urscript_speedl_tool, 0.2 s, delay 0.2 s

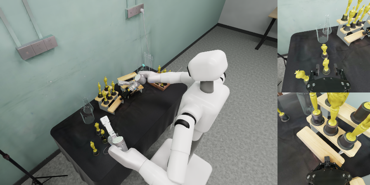R -152 1044 1004, -68 70 -22, -31 0 95, 0. L -225 952 606, -51 53 67, 79 0 61, 48. Camera 1115, 0 69 72, 100 0 0

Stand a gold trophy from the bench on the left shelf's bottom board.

speedl(in_tool([0.000, 0.000, 0.000, 0.00, 0.00, 0.00]), a=5) # right
rq_move(255) # right
speedl(in_tool([-0.073, 0.002, 0.068, 0.00, 0.00, 0.00]), a=5) # left
rq_move(80) # left
